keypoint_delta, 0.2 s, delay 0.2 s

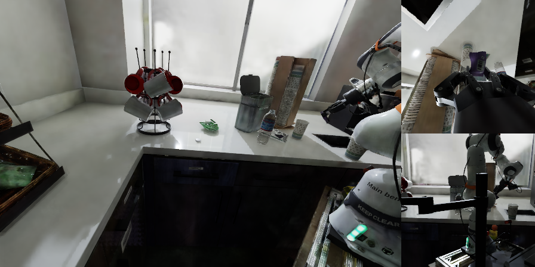R 711 203 850, -52 79 32, -55 -2 -83, 47. Camera 392, 5 42 91, 99 -11 0

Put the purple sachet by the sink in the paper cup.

R497524523437426522453429535
